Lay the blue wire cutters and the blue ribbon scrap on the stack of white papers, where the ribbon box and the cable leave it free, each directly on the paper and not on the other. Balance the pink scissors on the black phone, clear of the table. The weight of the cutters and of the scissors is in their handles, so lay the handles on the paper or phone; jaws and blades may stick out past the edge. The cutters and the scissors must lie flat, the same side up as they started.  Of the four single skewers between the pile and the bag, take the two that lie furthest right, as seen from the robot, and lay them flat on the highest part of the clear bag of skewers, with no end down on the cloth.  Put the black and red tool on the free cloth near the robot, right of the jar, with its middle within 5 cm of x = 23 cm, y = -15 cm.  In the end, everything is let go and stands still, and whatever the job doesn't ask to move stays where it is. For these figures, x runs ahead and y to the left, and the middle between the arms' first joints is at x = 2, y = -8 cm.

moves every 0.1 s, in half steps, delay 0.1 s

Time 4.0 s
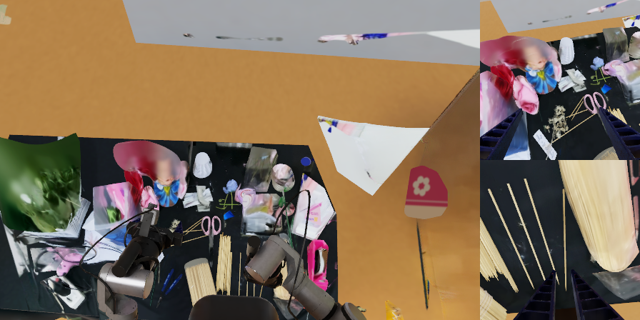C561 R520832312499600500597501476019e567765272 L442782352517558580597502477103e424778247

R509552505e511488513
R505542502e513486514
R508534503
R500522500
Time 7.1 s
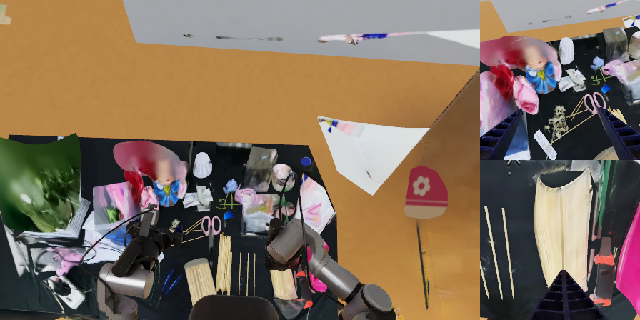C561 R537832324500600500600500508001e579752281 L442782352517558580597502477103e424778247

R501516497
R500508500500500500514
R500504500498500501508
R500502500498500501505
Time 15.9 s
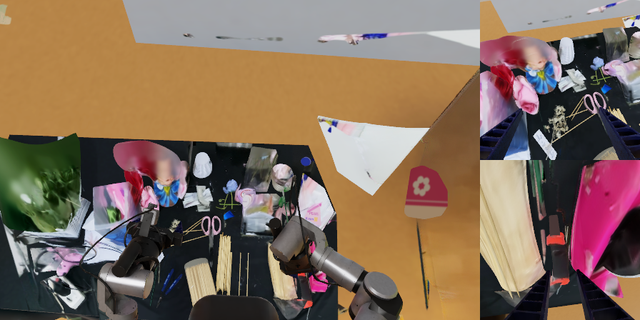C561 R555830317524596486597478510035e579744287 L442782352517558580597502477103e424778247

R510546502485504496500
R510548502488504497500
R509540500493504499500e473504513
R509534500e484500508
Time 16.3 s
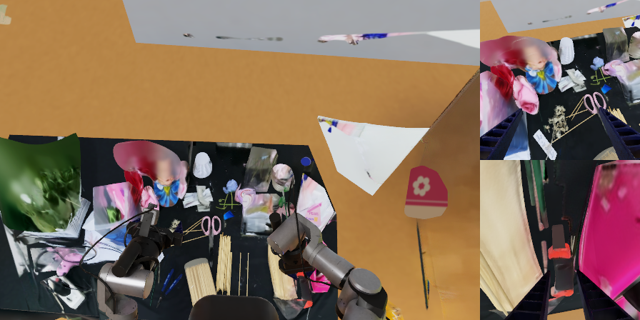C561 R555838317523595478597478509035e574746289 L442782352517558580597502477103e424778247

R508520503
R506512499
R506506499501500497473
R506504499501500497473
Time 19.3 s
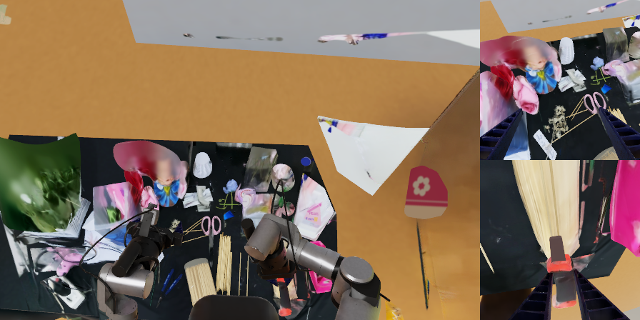C561 R531824307524595477597477503029e566741295 L442782352517558580597502477103e424778247

R422536467e442510513
R439554474e444510508
R464550486
R474538488
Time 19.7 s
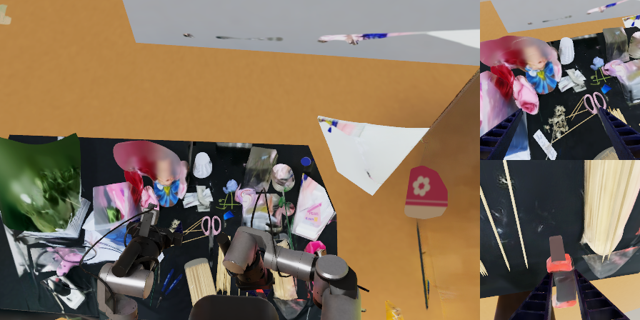C561 R517834301524595478597477503029e556744296 L442782352517558580597502477103e424778247

R488520495
R496506495
hold
hold
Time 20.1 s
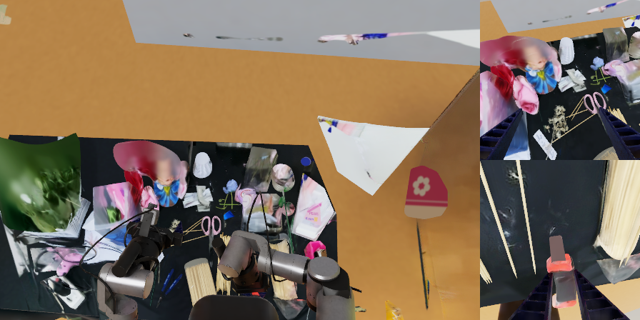C561 R516836301524595478597476503029e553746295 L442782352517558580597502477103e424778247

hold
R498512501
R498526501
R499526498
R501520497
R500510500498502501514
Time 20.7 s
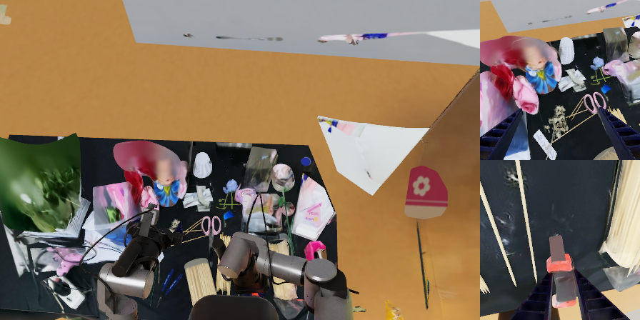C561 R516841301524594477597476503030e552747295 L442782352517558580597502477103e424778247

R500502500498502501509
R498500501500500500506
hold
hold
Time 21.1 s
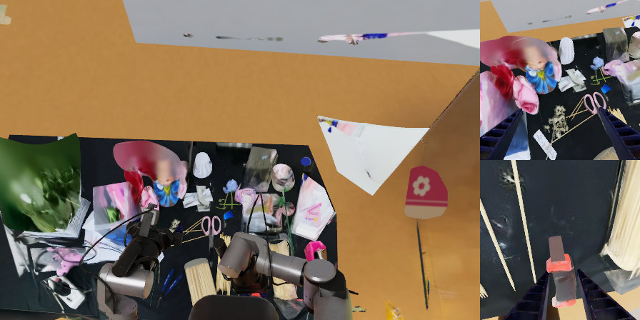C561 R516841301523594477597476503037e552747295 L442782352517558580597502477103e423778247

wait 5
R500476500 L498514483487504502496
R500452500 L498530468478506504500
R512428507504500505500 L493546450463512507488e436480529
R525418510509500509500 L493562432452516506490e420472537
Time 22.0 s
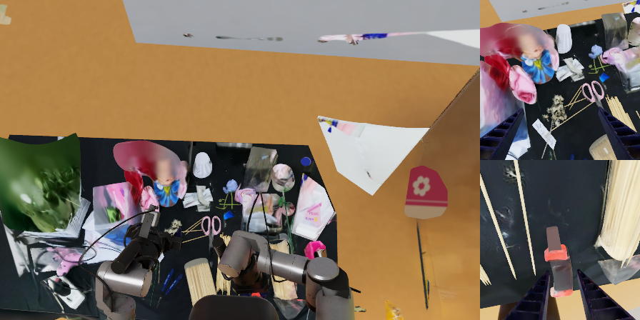C561 R517833301523595477597477502037e558744295 L442788345521570568596499472096e419777250

R553424517517502516512 L485570425446520508486
R570434521522502523512e638434477 L492574419445522507490
R580440519522502523514e639432457 L489574423447520506485e448470530
R577442516522502523508 L492576424447520506490e430458530
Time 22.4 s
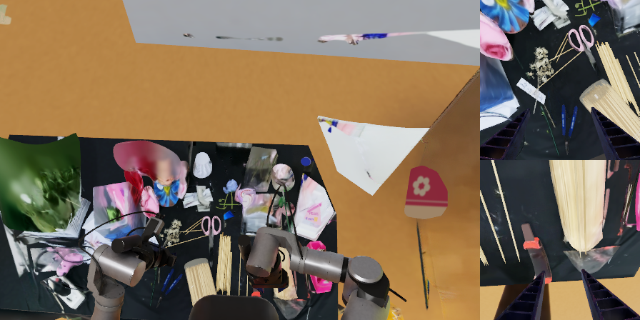C561 R531819305509599491600491497052e579733292 L441803328525591532591490459078e408772257

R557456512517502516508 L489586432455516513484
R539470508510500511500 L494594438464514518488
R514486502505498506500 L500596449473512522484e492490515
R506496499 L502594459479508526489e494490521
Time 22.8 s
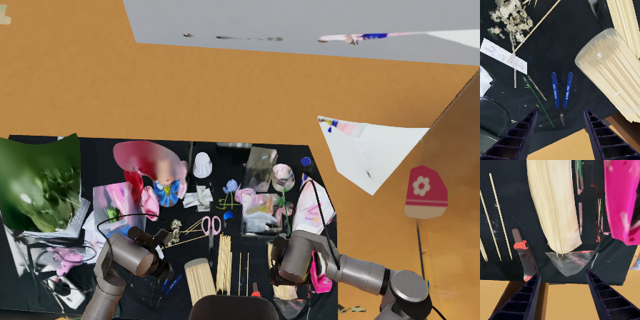C561 R540812308500600499600500496059e594726284 L439822316516599504588488454058e402768260

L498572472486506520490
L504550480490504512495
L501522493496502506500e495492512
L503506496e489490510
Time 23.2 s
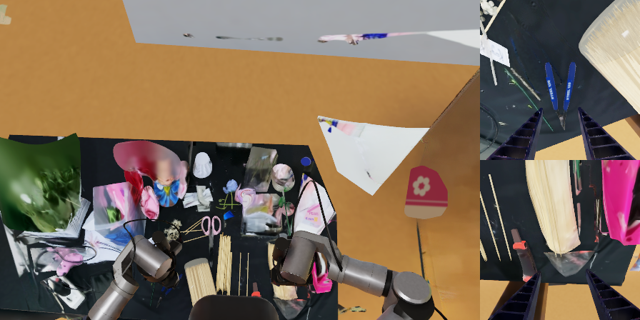C561 R539812307500600499600500496059e595725283 L440833311505600496587494452049e403767263

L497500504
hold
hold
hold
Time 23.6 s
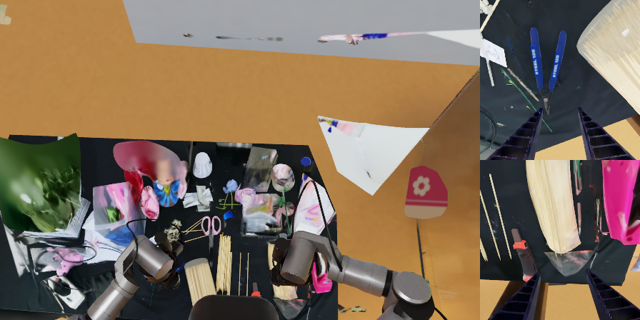C561 R539812307500600499600500496059e595725283 L439833312505600497587494452049e402766264

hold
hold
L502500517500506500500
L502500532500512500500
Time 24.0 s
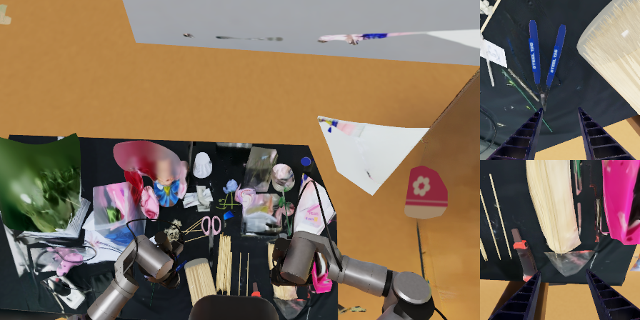C561 R539812307500600499600500496059e595725283 L439833313505600497586494450049e402765266

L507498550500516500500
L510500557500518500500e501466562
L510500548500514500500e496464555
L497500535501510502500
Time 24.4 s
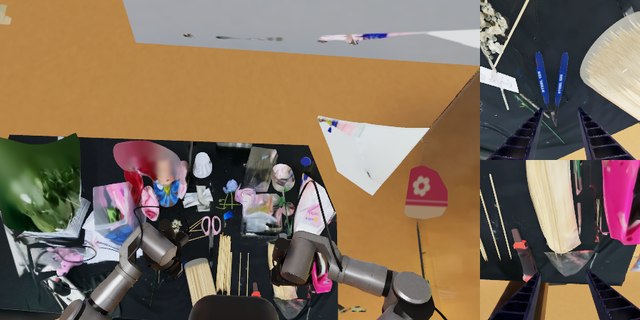C561 R539812307500600499600500496059e595725283 L441832324504600497580494441049e403762274

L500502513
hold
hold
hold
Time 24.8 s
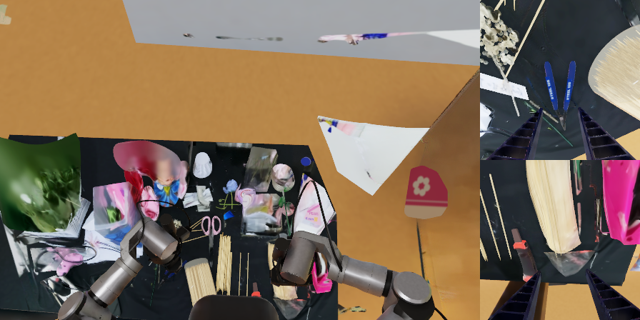C561 R539812307500600499600500496059e595725283 L441832325505600497579494439049e404760277

hold
L502518499
L504536498
L501540497
L498538496
L497526499e500496504
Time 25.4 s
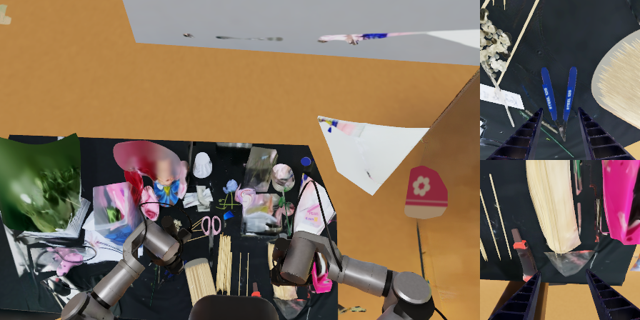C561 R539812307500600499600500496059e595725283 L441839326505600497579494439049e405761277

L499516498e496494506
L496504502501500502461
L500500500501500502461
L500500500500500500475
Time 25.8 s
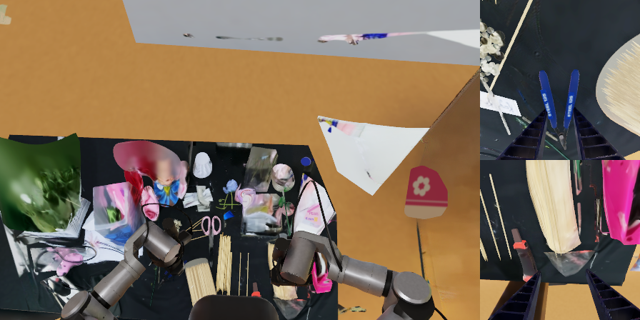C561 R539812307500600499600500496059e595725283 L441842325504600497579494438035e404761277

L500500500500500500476
L500500500500500500476
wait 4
L498472501500496500490
L498444501500494500490
L498442505506472499490
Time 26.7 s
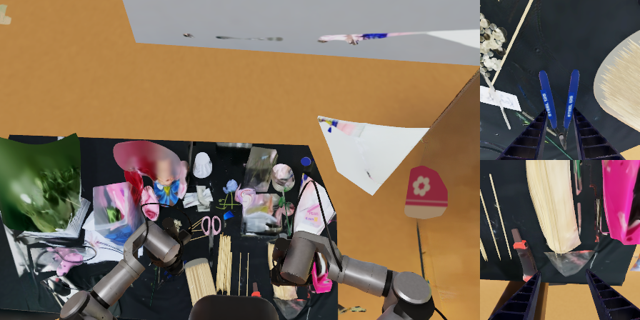C561 R539812307500600499600500496059e595725283 L441835325504600497583495444035e403760276

L501452506511450499490
L496468500511444499490e475496481
L496474502510444497490e476494483
L494480501509444496490
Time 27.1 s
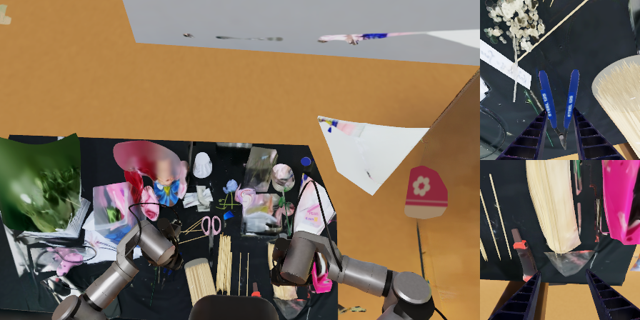C561 R539812307500600499600500496059e595725283 L441829326505600505597497477035e400760274

L496482500511444495490
L496484500510442493490
L500484500511440490490e486506471
L496484502512434488490e484504468
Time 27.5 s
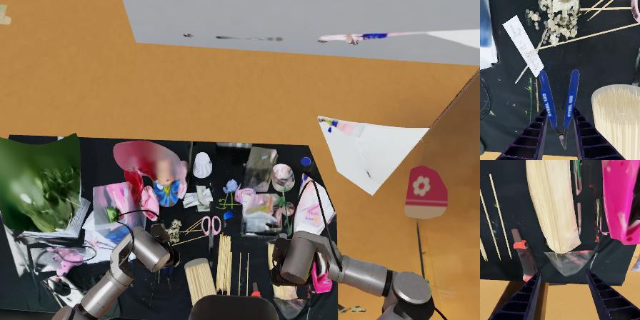C561 R539812307500600499600500496059e595725283 L440825326505599515597492521035e398762267

L492482502512432488490
L492484502513432485490
L494484501514432482490
L487486502512432479490
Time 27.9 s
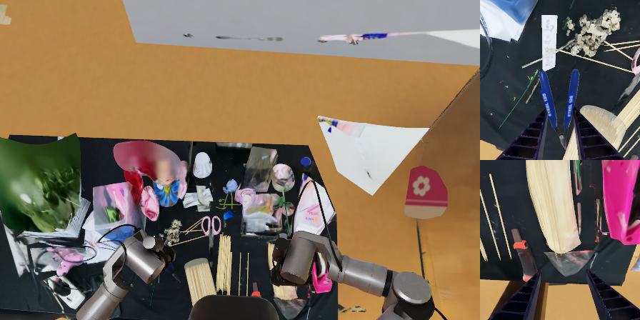C561 R539812307500600499600500496059e595725283 L438822327505596527573478565035e397765259

L484486503511432477490e503514447
L464494509512438479490e496508446
L450502511510446480490
L420520514506462486490
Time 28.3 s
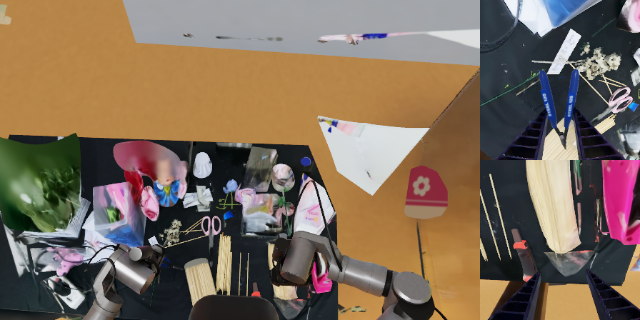C561 R539812307500600499600500496059e595725283 L432820329506593537533464587035e397767248

L401532520505476491490
L387540520502480495490
L390538520501482493490
L414530515500486496490
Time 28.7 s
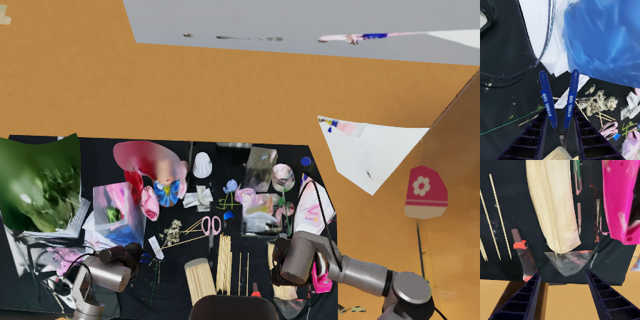C561 R539812307500600499600500496059e595725283 L412827334507591540517459590035e394766242

L436522509501488497490e502502499
L471512505e506506499
L489504501
hold
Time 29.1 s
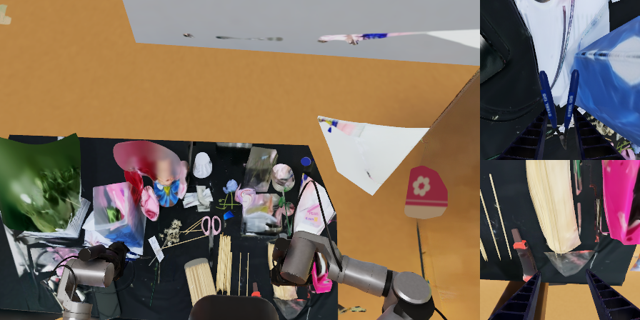C561 R539812307500600499600500496059e595725283 L403830335505591541512459590035e394766242

hold
L498520505
L495538512
L495540509
L496530506
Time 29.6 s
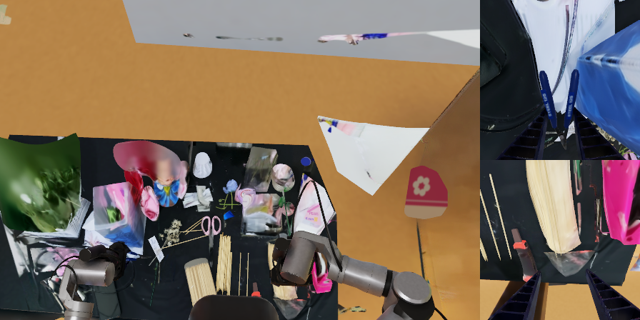C561 R539812307500600499600500496059e595725283 L403835336505591541512459590035e395767243

L499516503500500500514
L501506502500500500509
L501500502500502500506
hold
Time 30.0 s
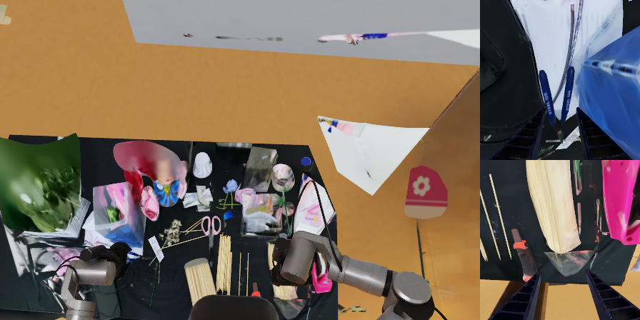C561 R539812307500600499600500496059e595725283 L403837337506591541512459590043e395767243

hold
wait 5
L504476494
L508452485
L530438488501512506500
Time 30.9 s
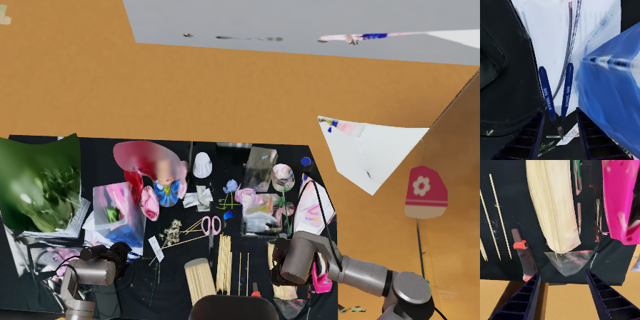C561 R539812307500600499600500496059e595725283 L403833335506591540513459590043e395766244

L554438492502522513500
L586454507503538519508
L604472521502552523508
L613482527502556526510
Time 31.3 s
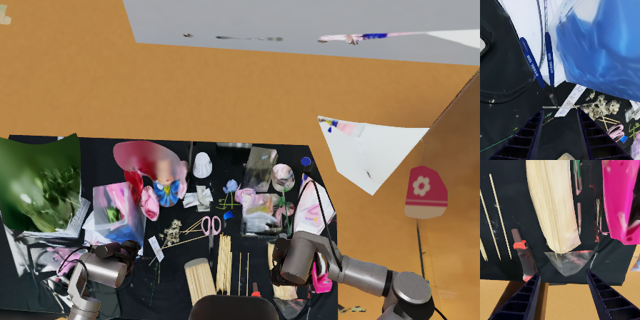C561 R539812307500600499600500496059e595725283 L421824336504592539545464581051e396766250

L611484531502554526506e537510575
L611492537502556526510e547510582
L610500542501554524508
L603512547501550524511
